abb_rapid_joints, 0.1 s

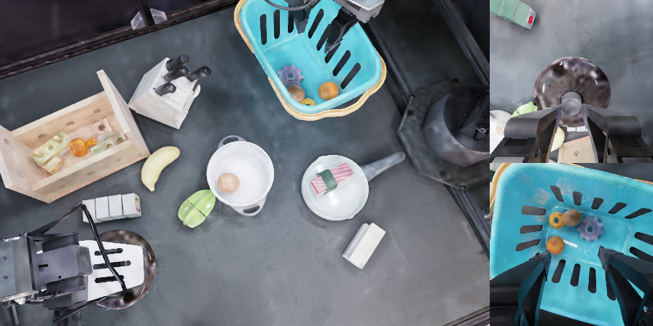R joints -58 -7 24 21 76 -84, 211 -245 152, -24 27 -93, 92 38 -12, 49. L joints -5 -9 27 0 70 99, -20 167 140, 0 -2 -100, 25 97 -2, 26. Camera -97 -1 704, 25 -10 -96, -35 -94 1
T_ROB_R: MoveAbsJ [-57.8,-6.8,23.6,21.0,76.5,-84.4], vmax, fine, tool0;
T_ROB_R: g_MoveTo 49.0;
T_ROB_L: MoveAbsJ [-5.1,-9.1,27.2,-0.3,70.4,98.7], vmax, fine, tool0;
T_ROB_L: g_MoveTo 25.5;

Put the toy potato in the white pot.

T_ROB_R: MoveAbsJ [-58.5,-3.3,27.0,22.3,72.6,-88.8], vmax, fine, tool0;
T_ROB_R: g_MoveTo 49.2;
T_ROB_L: MoveAbsJ [-5.2,-9.0,27.5,-0.5,70.5,98.9], vmax, fine, tool0;
T_ROB_L: g_MoveTo 0.0;
